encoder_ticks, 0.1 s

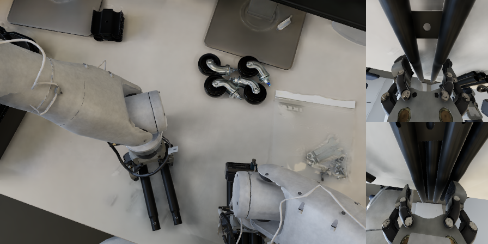R joints 9 -69 -37 -99 36 44 50, 290 -102 42, -18 -7 -98, 39 -92 -1, 91. L joints -14 -66 51 -93 -113 38 0, 335 147 23, -14 -12 -98, 66 -75 0, 78. Camera 221 12 898, 27 13 -96, 44 -90 0
2156,1267,1626,926,2452,2546,2613,91,1884,1297,2627,989,761,2477,2046,78

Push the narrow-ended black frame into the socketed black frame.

2144,1261,1623,938,2450,2542,2607,92,1884,1297,2627,989,761,2477,2046,37
